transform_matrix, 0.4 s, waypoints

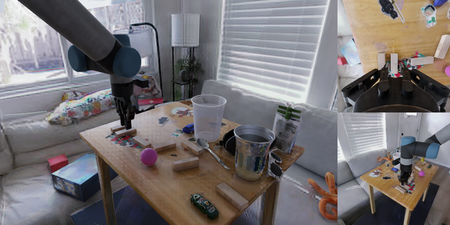R 520 170 46, -1 0 -100, -17 -99 0, 32. Camera 126 -455 388, 65 66 -39, 71 -71 -2
matrix: 0.985 -0.171 -0.009 0.520 -0.171 -0.985 -0.001 0.170 -0.009 0.003 -1.000 0.046; gripper: 0.032

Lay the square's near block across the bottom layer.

matrix: 0.985 -0.171 -0.004 0.522 -0.171 -0.985 0.002 0.170 -0.004 -0.001 -1.000 0.061; gripper: 0.045
